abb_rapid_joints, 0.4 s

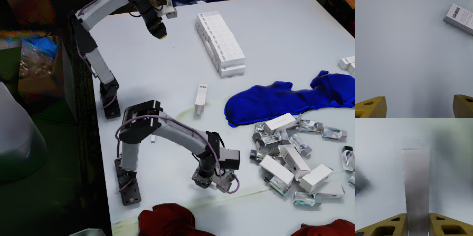R joints -21 100 63 -54 0 24, 275 -315 51, -1 0 -100, -71 -70 0, 15. L joints 13 79 99 -85 5 11, 276 258 313, 44 0 -90, 1 -100 0, 50. Camera 38 -748 1086, 18 58 -80, 96 -29 0
T_ROB_R: MoveAbsJ [-20.7,99.7,63.1,-53.9,-0.2,24.5], vmax, fine, tool0;
T_ROB_R: g_MoveTo 15.1;
T_ROB_L: MoveAbsJ [12.7,78.7,98.9,-84.7,5.5,11.0], vmax, fine, tool0;
T_ROB_L: g_MoveTo 50.0;

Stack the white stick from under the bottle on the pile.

T_ROB_R: MoveAbsJ [-11.8,90.6,62.8,-62.0,-0.1,11.0], vmax, fine, tool0;
T_ROB_R: g_MoveTo 11.0;
T_ROB_L: g_MoveTo 50.3;
